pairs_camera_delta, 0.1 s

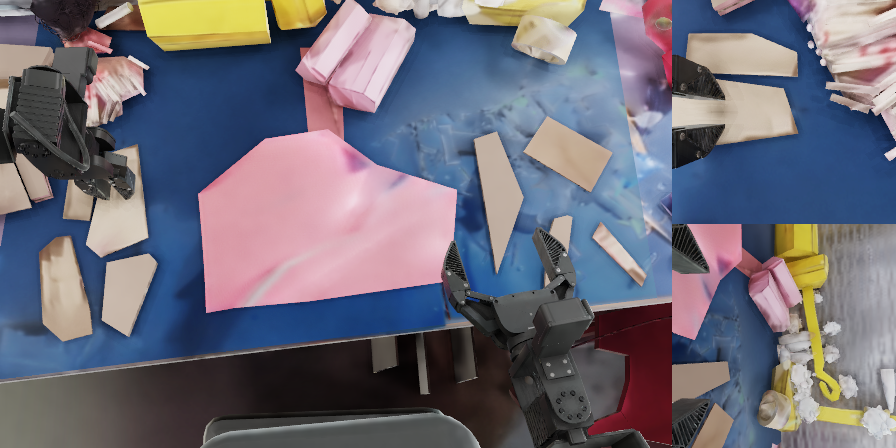R 207 4 763, -16 -82 55, 99 -15 7, 108. L -331 -52 878, -2 29 96, 100 -3 3, 25. Camera 854, 1 -29 -96

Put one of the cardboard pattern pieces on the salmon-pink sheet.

L: position x=+0 y=+3 z=+5 rotation rx=+0.0 ry=+0.0 rz=-0.1 grip=-1
